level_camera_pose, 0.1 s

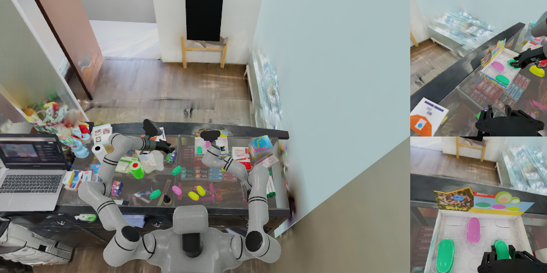R 100 1119 694, 14 80 58, 98 -19 2, 29. L -152 1022 640, 50 76 41, 64 -1 -77, 30. Camera 1156, 2 82 57, 100 -3 0
R525780423514580558598481502029 L462755410550576541564499423030

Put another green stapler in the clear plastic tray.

R524774420511582556598483506030 L458758402550577539564497423030
